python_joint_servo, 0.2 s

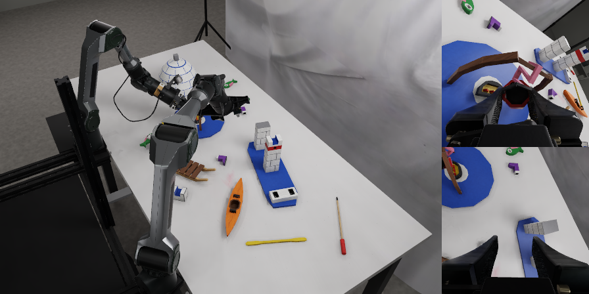R joints 27 121 -106 -12 50 -15, 414 49 182, 49 24 -84, 81 -47 34, 48. L joints 25 118 -42 82 -56 -72, 379 269 70, 61 -64 -47, -22 -71 67, 35. Camera -127 -825 1009, 36 63 -69, 86 -50 0
right.servo_j([0.471, 2.106, -1.854, -0.207, 0.879, -0.267])
right.gripper.move(0.048)
left.servo_j([0.442, 2.051, -0.725, 1.433, -0.983, -1.260])
left.gripper.move(0.035)

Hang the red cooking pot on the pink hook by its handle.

right.gripper.move(0.050)
left.servo_j([0.420, 2.063, -0.749, 1.420, -0.975, -1.269])
left.gripper.move(0.025)
